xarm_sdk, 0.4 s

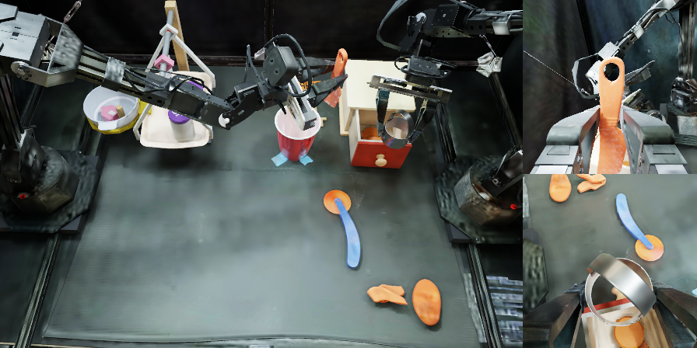R 85 -263 146, -73 20 -65, 25 97 1, 55. L 115 -126 282, 39 -92 10, -90 -40 -19, 19. Camera -427 -3 812, 52 1 -85, 3 -100 0
right.set_servo_cartesian([84.6, -263.0, 145.8, 179.0, -49.2, 166.0])
right.set_gripper_position(757)
left.set_servo_cartesian([114.6, -126.1, 282.3, -63.3, -77.4, 176.7])
left.set_gripper_position(256)

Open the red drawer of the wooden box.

right.set_servo_cartesian([36.8, -277.0, 134.6, 181.6, -50.2, 177.5])
right.set_gripper_position(570)
left.set_servo_cartesian([108.8, -91.1, 252.7, -84.6, -71.2, 204.0])
left.set_gripper_position(0)
